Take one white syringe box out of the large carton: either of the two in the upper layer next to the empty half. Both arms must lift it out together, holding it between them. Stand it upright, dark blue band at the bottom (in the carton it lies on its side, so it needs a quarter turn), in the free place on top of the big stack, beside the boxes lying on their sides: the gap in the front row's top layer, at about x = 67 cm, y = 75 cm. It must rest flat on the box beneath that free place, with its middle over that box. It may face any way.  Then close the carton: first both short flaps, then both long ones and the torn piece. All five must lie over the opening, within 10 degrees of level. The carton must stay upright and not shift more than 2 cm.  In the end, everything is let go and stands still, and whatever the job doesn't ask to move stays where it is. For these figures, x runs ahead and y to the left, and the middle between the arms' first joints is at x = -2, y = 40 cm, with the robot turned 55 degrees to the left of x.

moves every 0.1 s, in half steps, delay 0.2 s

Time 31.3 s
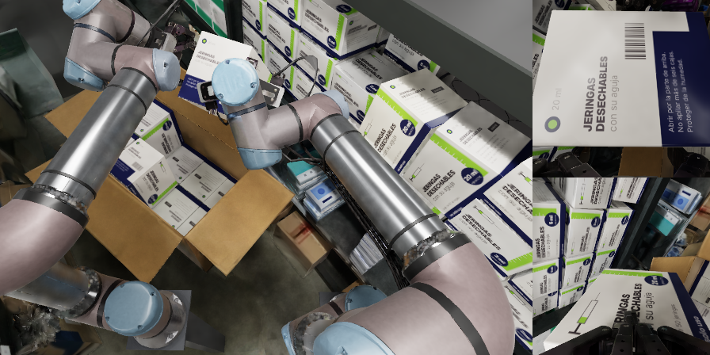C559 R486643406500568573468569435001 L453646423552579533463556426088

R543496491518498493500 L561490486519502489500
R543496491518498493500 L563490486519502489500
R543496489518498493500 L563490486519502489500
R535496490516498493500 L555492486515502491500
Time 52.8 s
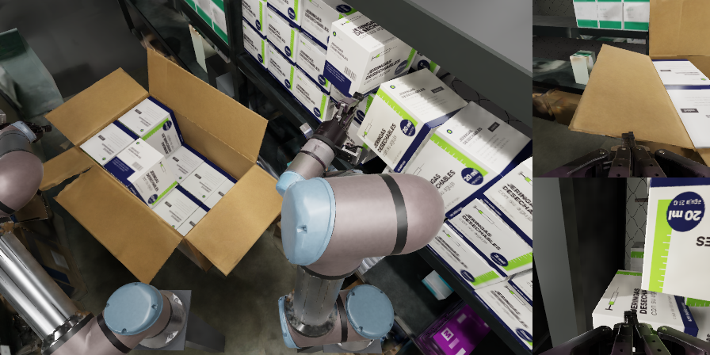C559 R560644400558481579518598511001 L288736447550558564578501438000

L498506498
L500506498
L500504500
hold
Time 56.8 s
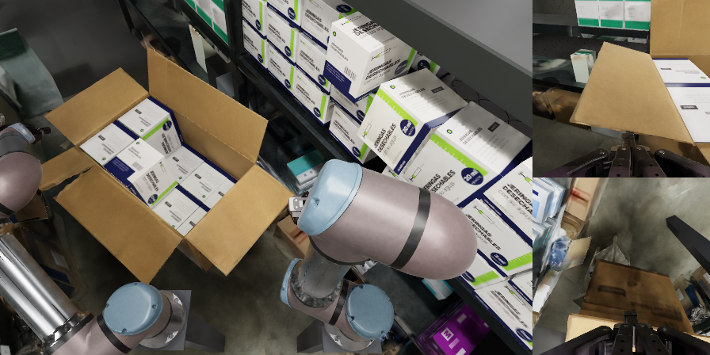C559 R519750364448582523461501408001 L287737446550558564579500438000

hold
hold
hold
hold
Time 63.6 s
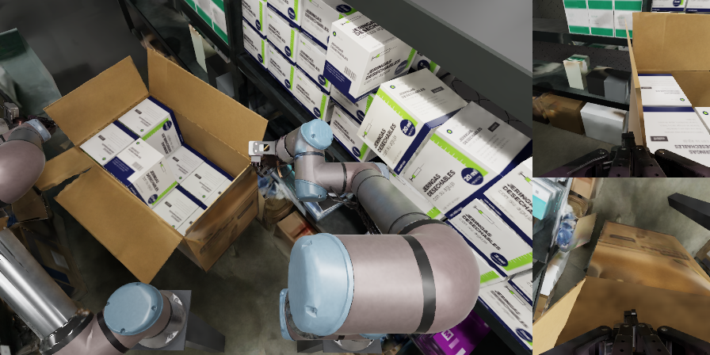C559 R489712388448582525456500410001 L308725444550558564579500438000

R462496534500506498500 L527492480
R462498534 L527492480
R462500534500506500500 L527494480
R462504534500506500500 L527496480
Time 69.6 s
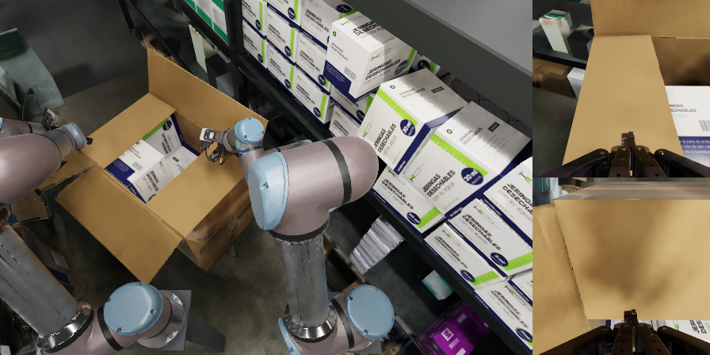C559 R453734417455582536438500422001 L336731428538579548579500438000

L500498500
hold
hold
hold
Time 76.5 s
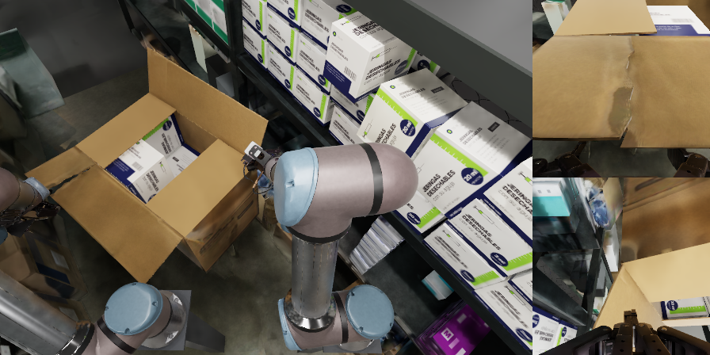C559 R490721408463558572412502453001 L310757381539577550579501438088

R529488522504506504500 L504454506
R531488524504506504500 L505454508
R531486524504506502500 L505452508
R530486526504506502500 L505450510
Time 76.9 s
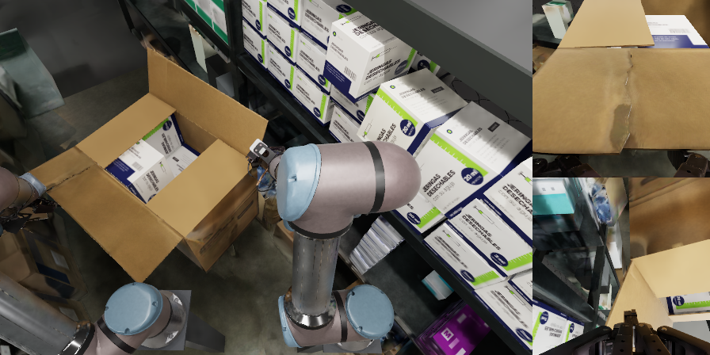C559 R493719410464556574411502455001 L310751382539577550579501438088

R532486526506506502500 L507450512
R532484526506506504500 L507448512
R531486524506506504500 L505454512
R531486524504506504500 L507454512
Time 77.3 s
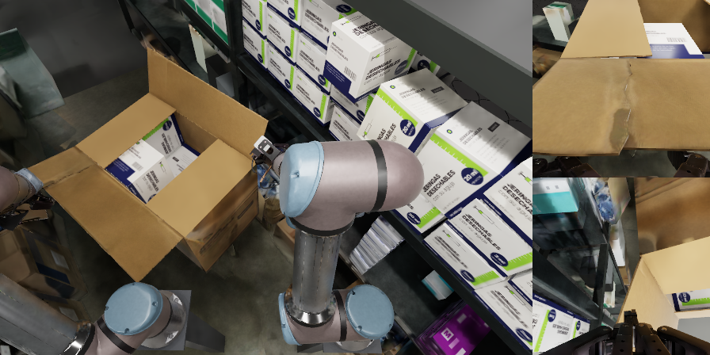C559 R497718412465555576410501457001 L311747382539577550579500438088

R531486524504506502500 L509454515
R530486526504506502500 L509454517
R532486526506508502500 L511452517
R532486528506508504500 L511452519
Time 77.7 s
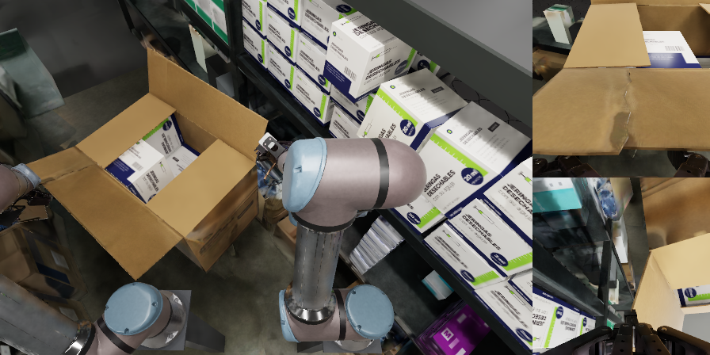C559 R501716415466553578409501459001 L312741384539577550579500438088

R531488524506506504500 L511456517
R518496527504504502500 L513456519
R508504531 L515458521
R498512536 L517458523
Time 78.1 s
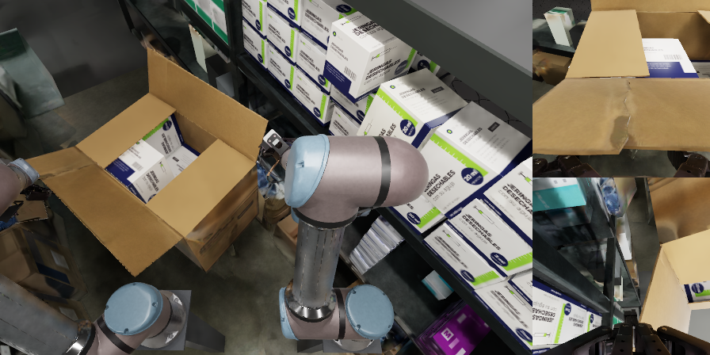C559 R504715418467551579408500462001 L313736385539577550579500438088

R492516538 L516458525
R489520539 L518458525
R488518535 L517460523
R488518535 L517462523
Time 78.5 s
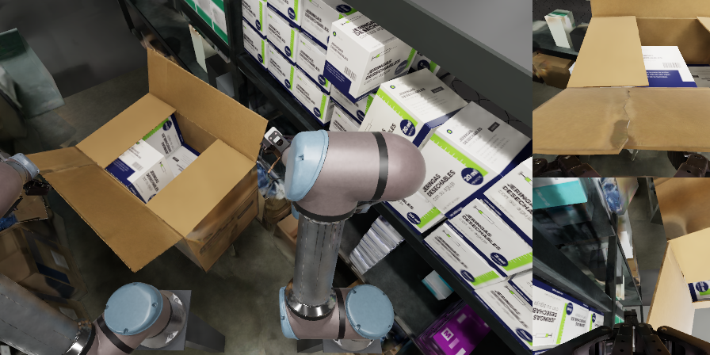C559 R504716422468550580407500463001 L315731388539577550579501438088

R488518537 L516462525
R488520537 L518462527
R485520539 L520462529
R485522539 L520462529
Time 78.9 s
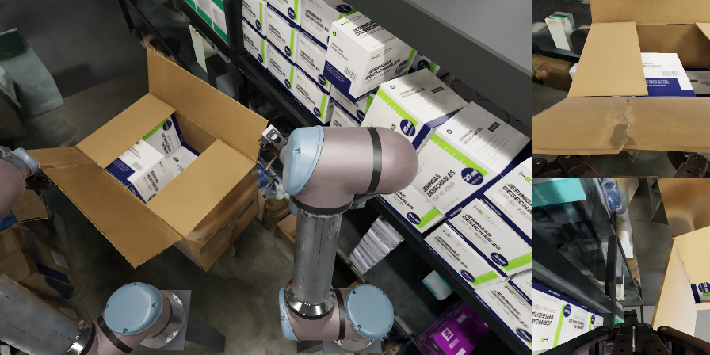C559 R503719426468550580407500463001 L318727391539577550579500438088

R488520535 L518466527
R485510519 L520468527
R480500503500496500500 L520468529
R477492490 L522470531
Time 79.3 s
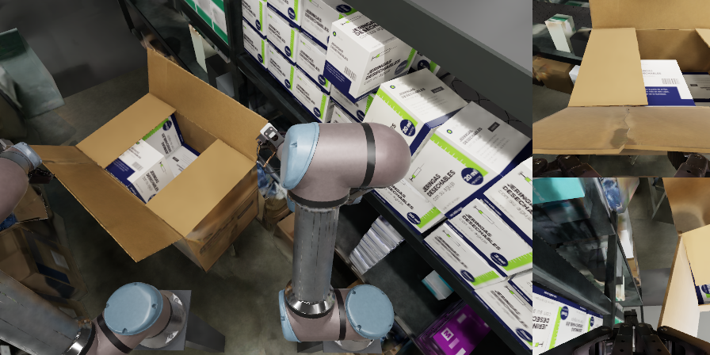C559 R501721430468550580407500463001 L320723394539577550579500438088

R473486480500492500500 L524470534
R471482476500492500500 L526470534
R475484476500492500500 L522472531
R476484474500490500500 L524476534
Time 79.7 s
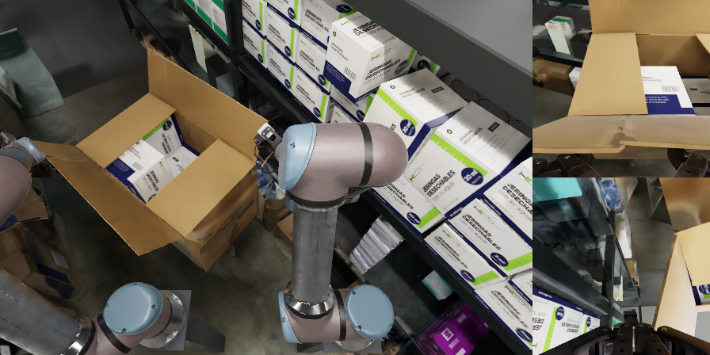C559 R499721430466550580408500461001 L323719397539577550579500438088

R474486474500488500500 L524478534
R472486472502486500500 L526480536
R470486472502486500500 L528482538
R468486470502484500500 L529484540
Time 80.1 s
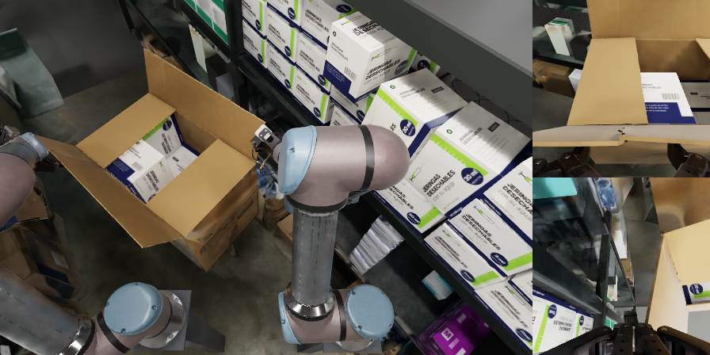C559 R496720427463551578409500457001 L326717401539577550579500438088

R472486474500486500500 L526486536
R472488474500484500500 L526488536
R472490472500484500500 L526490538
R470492472500482500500 L528492538
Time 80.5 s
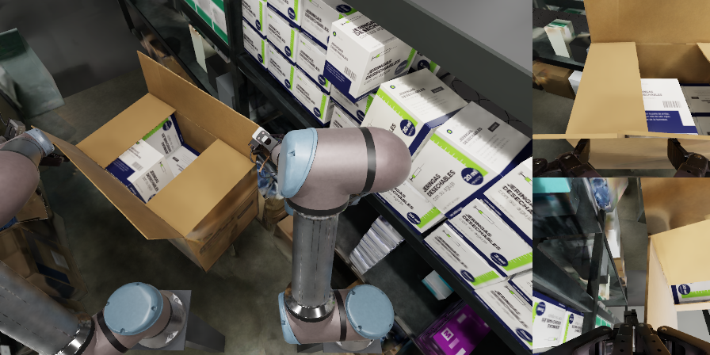C559 R492719424459550576412500452001 L329715405539577550579500438088

R468492470500480500500 L529494540
R468494470500480500500 L529496542
R472494474502482500500 L528498538
R474496474502482500500 L526502538
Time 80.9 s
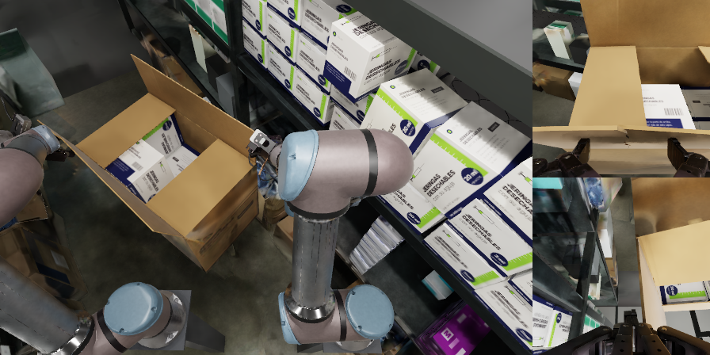C559 R488718420453551572416500446001 L332714409539577550579501438088

R474498474502482500500 L528506536
R472500472500480500500 L528510538
R472500470500480500500 L530512538
R470500470500478500500 L529512540
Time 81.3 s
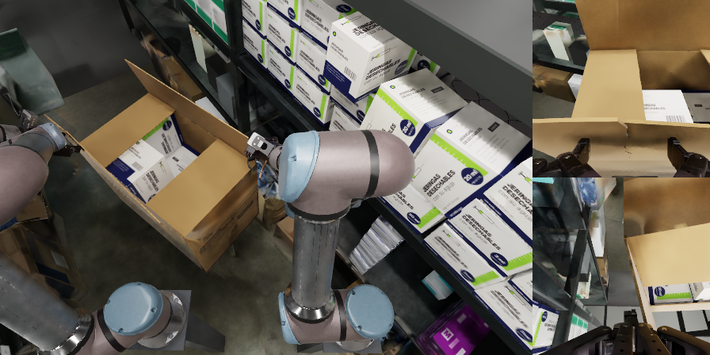C559 R485718417448550569421500439001 L336714414539577550579501438088

R474500472500482500500 L526512536
R474502472500482500500 L526514534
R476506472500482500500 L526518534
R476508470500482500500 L526520536
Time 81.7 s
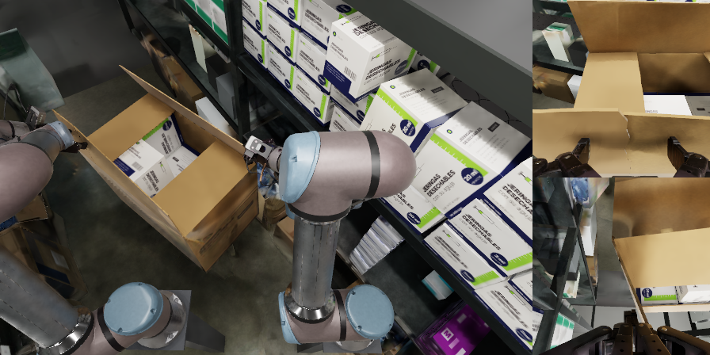C559 R482718413443551564425500433001 L339715417539577550579501438088

R474510470500482500500 L528522536
R474512470500482500500 L528524536
R478512473500484500500 L524522532
R478516474500486500500 L524524532
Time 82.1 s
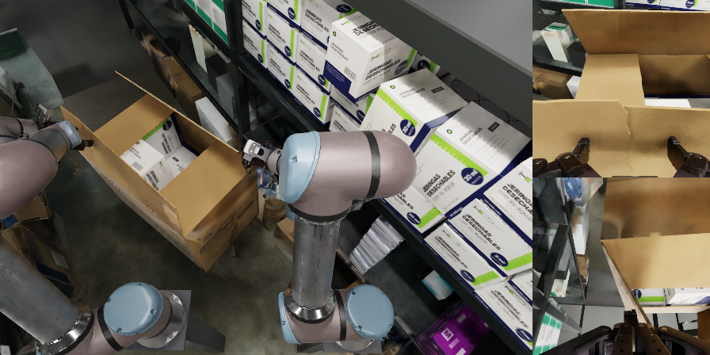C559 R478719410437551559431500427001 L342717422539577550579501438088

R478518474498490498500 L524526532
R476520474496492498500 L524528532
R476522474496494496500 L524528534
R476524474496494496500 L524530534
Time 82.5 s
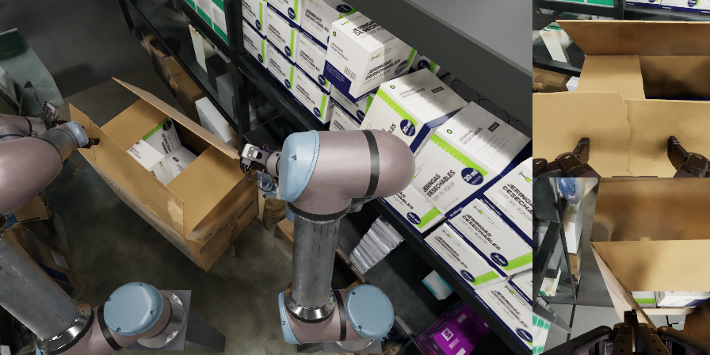C559 R475721406434551556436500424001 L345720426539577550579501438088

R477522476496496496500 L522526529
R477524478495496492500 L522528529
R477526480493498490500 L520532527502500502500
R477530480491498487500 L520534527
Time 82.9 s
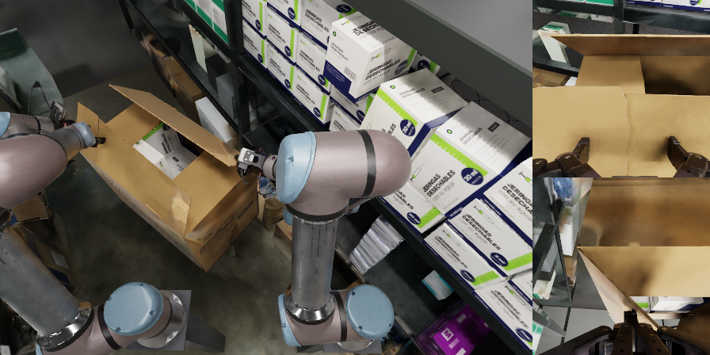C559 R473723404434552553437500422001 L347723429539577550579501438088

R477530482491500487500 L520536527
R477528484491500487500 L522538527
R479524487491500487500 L519536523
R481524489491500487500 L519538521500500502500
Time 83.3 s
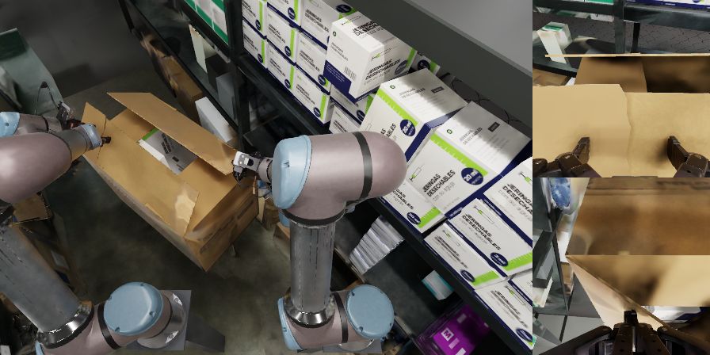C559 R470727401436558550438500421001 L350727433538577551578502438088

R481526489491500487500 L517540521
R481528489491500487500 L515542519502500502500
R481530489491500487500 L515544519
R481532489491500487500 L515546519
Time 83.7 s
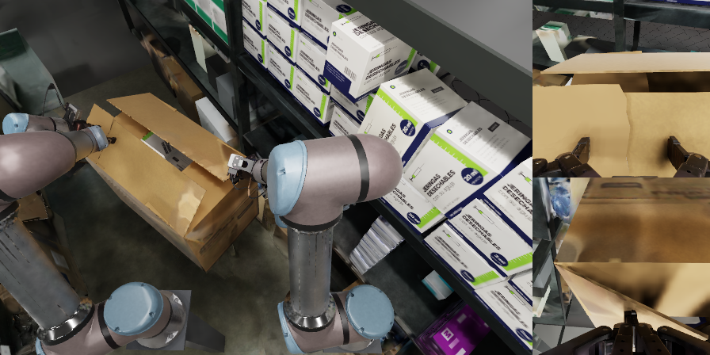C559 R468731399439562548438500421001 L352730435538577551578502438088

R483528491491500489500 L513542517502500502500
R483530491491500487500 L513544515
R481532491491500487500 L511546513
R481534491491500487500 L511548513
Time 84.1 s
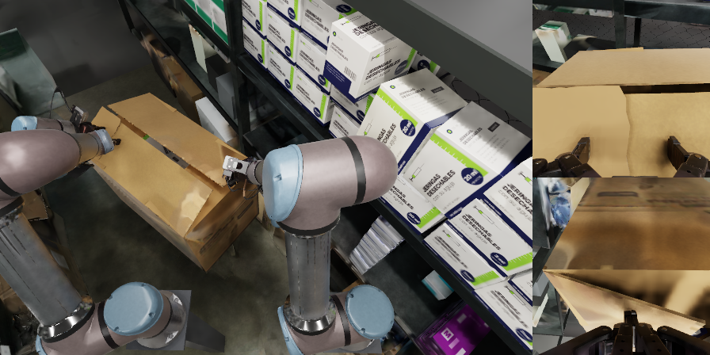C559 R465735397442568545438500421001 L354736438538577552578504438088

R481536491489500487500 L511550513
R481536491489500485500 L511550513
R483532491491500487500 L509544511
R486530493493500490500 L507540509
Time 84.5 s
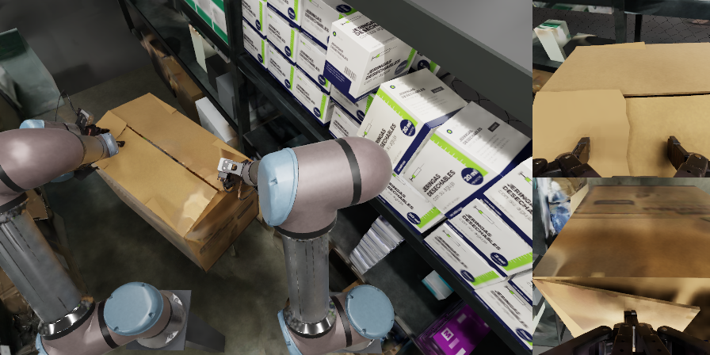C559 R463739396446573542438500421001 L355741439537577552578504438088

R490530497496500494500 L504536506
R494522500 L502526504
R498514500 L500518504
R500496502500502500540 L500498502
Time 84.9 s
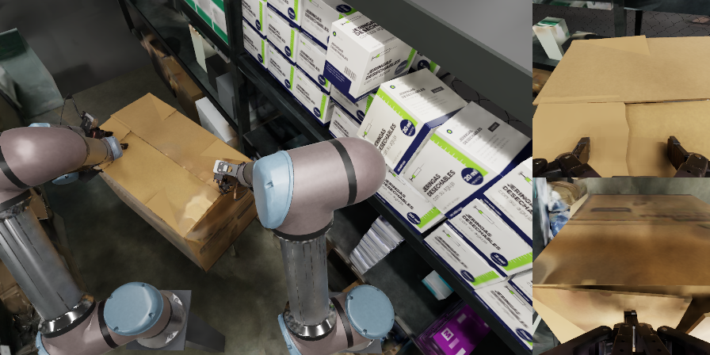C559 R461743395449576540438500421001 L356746440537577552578504438088

R500482502500502500540 L500482502
R500472502500502500540 L500468502
R500462502500500500540 L500456502
R500458502500500500526 L500450502
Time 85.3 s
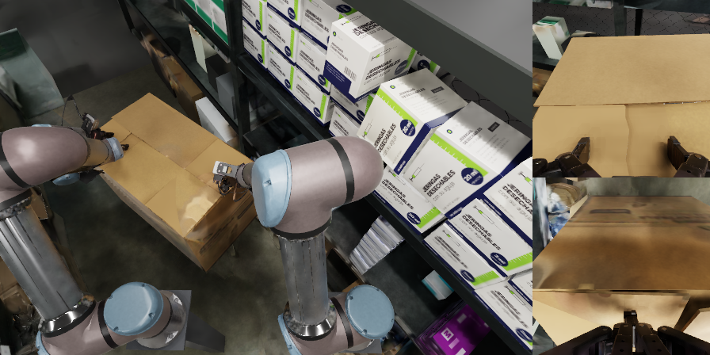C559 R461744395450577540438500421001 L356747440537577552578504438088

R500462502500500500512 L500456502
R500458504502500500540 L500456502
R500456504502500500540 L500454502
R500450504502500500540 L500452502
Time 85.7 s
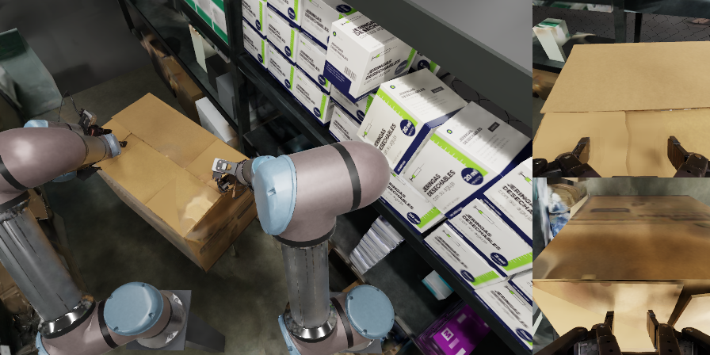C559 R461739395450577539438500422041 L356742440537577552578504438088

R500448502502500500540 L500450502
R500446502500500500534 L500448502
R500446502500500500519 L500448502
R500446502500500500507 L500446502
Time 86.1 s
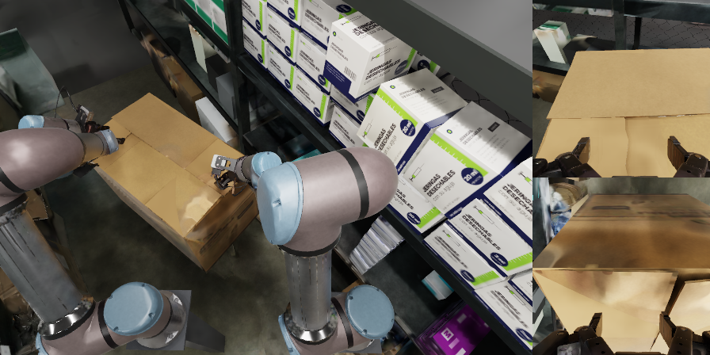C559 R461734395450577540438500422075 L356737440537577552578504438088

R500452502502500500507 L500452502
R500464502 L500464502
R500474502 L500476502
R500484502 L500486502
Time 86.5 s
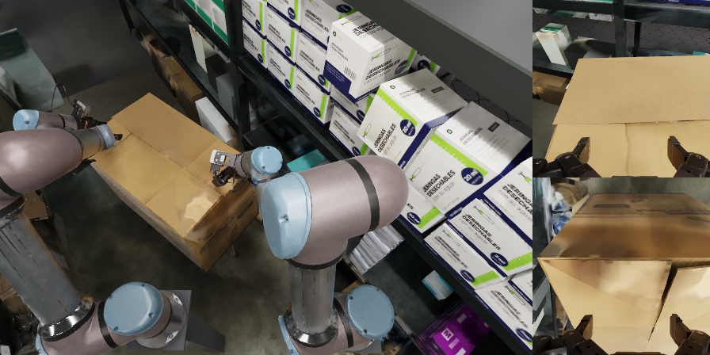C559 R461729395450577539438500422088 L356731440537577552578504438088

R500490504 L500492502
R500492504 L500496502
R500494504
R500494502
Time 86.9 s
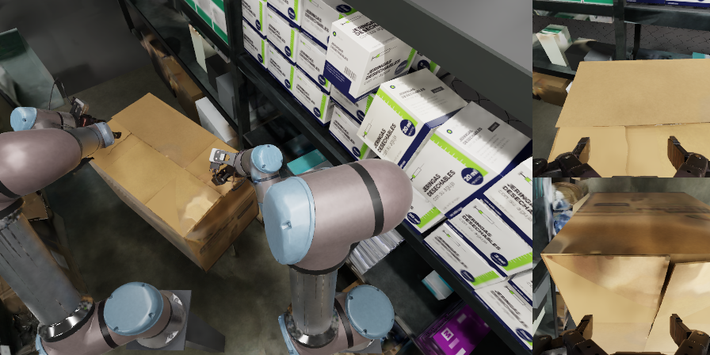C559 R461727395450577540438500422088 L356729440537577552578504438088

hold
hold
hold
hold
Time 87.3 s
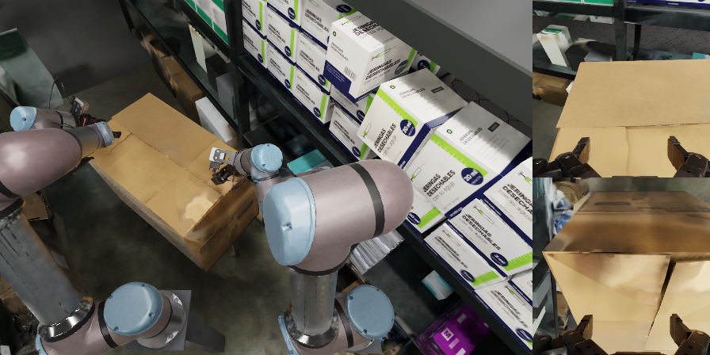C559 R461726395450577540438500422088 L356728440537577552578504438088

hold
hold
hold
hold
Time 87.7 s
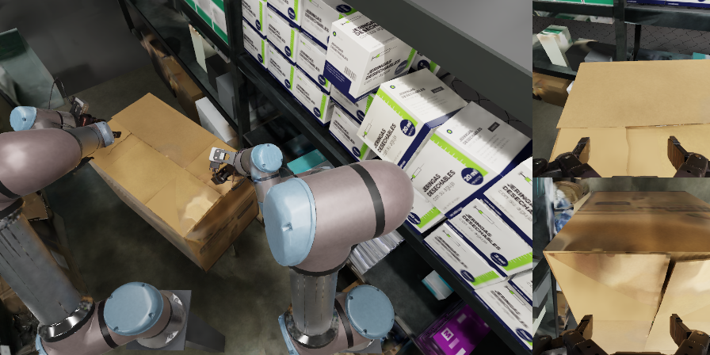C559 R461726395450577540438501422088 L356728440537577552578504438088

hold
hold
hold
hold
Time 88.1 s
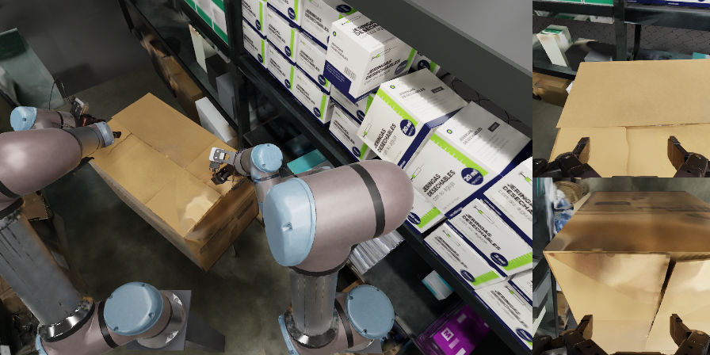C559 R461726395450577540438501422088 L356728440537577552578504438088

hold
hold
hold
hold
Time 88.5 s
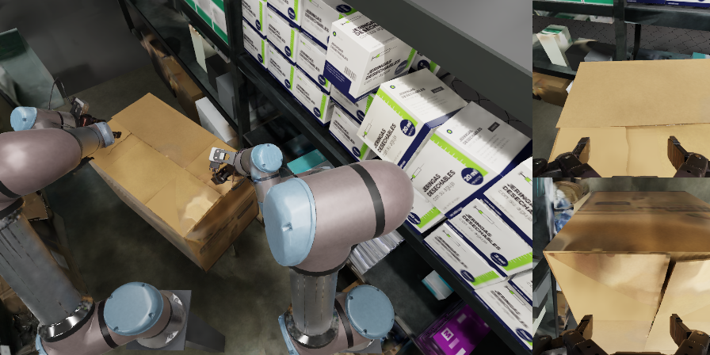C559 R461726395450577540438501422088 L356729440537577552578504438088

done
